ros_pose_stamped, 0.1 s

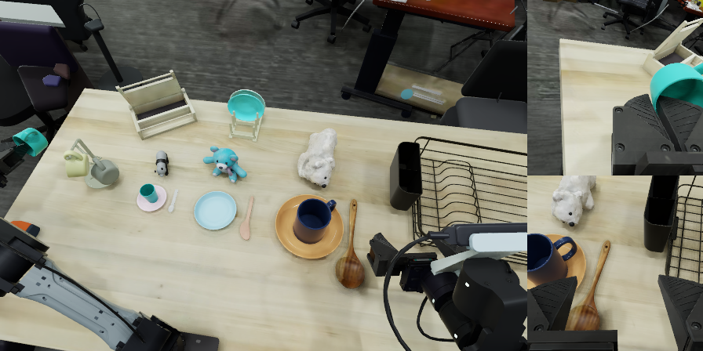R 251 -193 200, 85 16 -50, 19 -98 0, 92. L 373 707 155, 96 -25 -12, -21 -95 25, 5. Camera 11 49 758, 51 8 -86, 15 -99 0
right_pose: {position: {x: 0.2513, y: -0.1930, z: 0.1997}, orientation: {x: -0.864, y: -0.081, z: -0.495, w: 0.046}}
right_gripper: {position: 0.0923}
left_pose: {position: {x: 0.3726, y: 0.7074, z: 0.1550}, orientation: {x: 0.749, y: 0.002, z: 0.642, w: 0.165}}
left_gripper: {position: 0.0053}

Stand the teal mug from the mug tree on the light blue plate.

right_pose: {position: {x: 0.2513, y: -0.1930, z: 0.1998}, orientation: {x: -0.864, y: -0.081, z: -0.495, w: 0.045}}
right_gripper: {position: 0.0930}
left_pose: {position: {x: 0.3100, y: 0.6801, z: 0.1682}, orientation: {x: 0.725, y: 0.220, z: 0.575, w: 0.310}}
left_gripper: {position: 0.0000}
